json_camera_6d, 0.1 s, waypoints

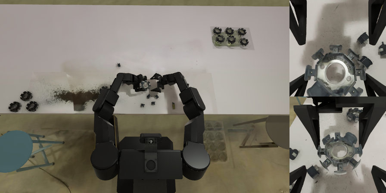R 58 -95 1188, -85 20 48, -2 -94 34, 99. L -6 -91 1199, 67 23 71, 4 94 -34, 84. Camera 1194, 1 -33 -94
{"right": {"position": [0.058, -0.095, 1.188], "rotation": [-0.518, -0.281, -0.808, -0.025, -0.939, 0.343], "gripper": 0.099}, "left": {"position": [-0.006, -0.091, 1.199], "rotation": [0.742, -0.251, -0.621, 0.037, 0.941, -0.337], "gripper": 0.084}}

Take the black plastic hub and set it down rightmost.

{"right": {"position": [0.052, -0.094, 1.191], "rotation": [-0.518, -0.287, -0.806, -0.011, -0.940, 0.341], "gripper": 0.100}, "left": {"position": [-0.007, -0.091, 1.199], "rotation": [0.741, -0.250, -0.623, 0.031, 0.940, -0.340], "gripper": 0.044}}
